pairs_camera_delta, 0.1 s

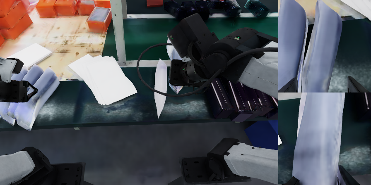R 132 -48 497, -1 3 100, 100 8 1, 36. L -395 -9 551, 6 -4 100, 100 7 -6, 56. Camera 571, 1 -57 -82

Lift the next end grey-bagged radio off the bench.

R: position x=+10 y=-4 z=+4 rotation rx=+1.8 ry=+3.8 rz=-0.2 grip=-36 | L: position x=-3 y=+2 z=+2 rotation rx=-0.6 ry=-0.8 rz=+0.2 grip=+1
